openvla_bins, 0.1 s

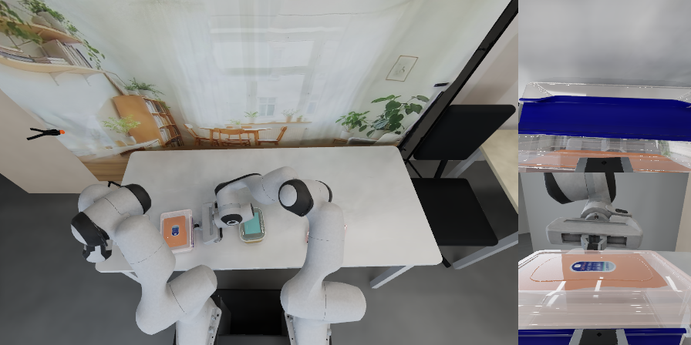R -295 255 1275, -93 30 19, -15 -82 56, 0. L -478 290 1244, 94 8 34, -14 -79 60, 0. Camera 1255, -1 -57 -82

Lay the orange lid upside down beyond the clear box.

128 128 128 128 128 128 0 128 128 128 128 128 128 0
